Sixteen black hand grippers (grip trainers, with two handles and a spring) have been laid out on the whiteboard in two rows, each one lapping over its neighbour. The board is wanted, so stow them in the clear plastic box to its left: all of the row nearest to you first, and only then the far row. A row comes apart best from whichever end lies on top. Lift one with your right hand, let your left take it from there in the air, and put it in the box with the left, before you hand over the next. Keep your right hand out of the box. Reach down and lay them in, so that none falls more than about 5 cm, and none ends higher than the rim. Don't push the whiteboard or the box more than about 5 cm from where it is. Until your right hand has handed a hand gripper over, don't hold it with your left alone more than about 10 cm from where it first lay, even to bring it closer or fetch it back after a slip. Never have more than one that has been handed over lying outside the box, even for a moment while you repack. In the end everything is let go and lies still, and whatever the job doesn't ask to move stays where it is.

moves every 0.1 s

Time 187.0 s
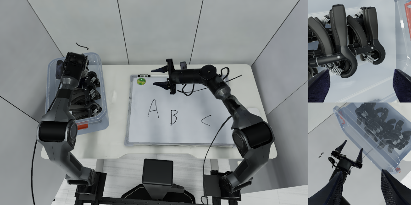C562 R498661364411537525513575435046 L414678379472588537504462592076

L502494497
L502495497
L502495497
L502496498
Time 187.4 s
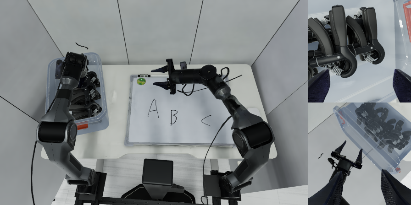C562 R498661364411537525513575435046 L414677379472588538505462592076

L502497498
L502499499
L502500500
hold
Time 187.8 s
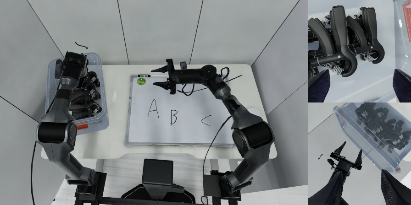C562 R498661364411537525513575435046 L414676379472588538505462592076

hold
hold
hold
hold
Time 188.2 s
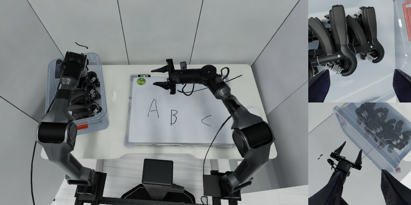C562 R498661364411537525513575435046 L415676379472588538505462592076

hold
hold
hold
hold
